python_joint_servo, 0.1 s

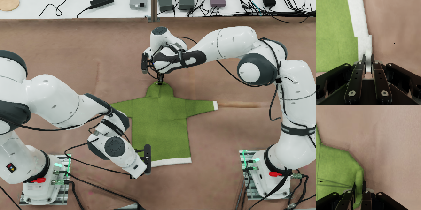R joints 28 50 21 -84 -15 125 -37, 472 -25 19, -14 0 -99, 99 -1 -14, 14. L joints -46 13 -34 -154 46 171 -35, -2 99 24, 0 -15 -99, -100 2 0, 12. Camera -233 20 1125, 45 -2 -89, -3 -100 1
right.servo_j([0.497, 0.871, 0.368, -1.468, -0.261, 2.175, -0.639])
right.gripper.move(0.014)
left.servo_j([-0.802, 0.235, -0.594, -2.696, 0.806, 2.991, -0.605])
left.gripper.move(0.012)

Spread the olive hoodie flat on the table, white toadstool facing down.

right.servo_j([0.496, 0.867, 0.371, -1.464, -0.257, 2.160, -0.642])
right.gripper.move(0.043)
left.gripper.move(0.042)
